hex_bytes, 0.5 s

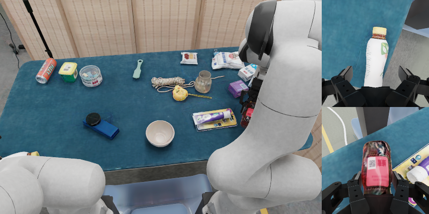R 389 793 585, -24 82 -52, -91 0 42, 52. L -572 724 382, 4 100 0, 42 -1 -91, 85. Camera 871, 0 79 62, 100 0 0

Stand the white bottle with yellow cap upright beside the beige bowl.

7F67FF802807805804DA976682687E8068098F4000
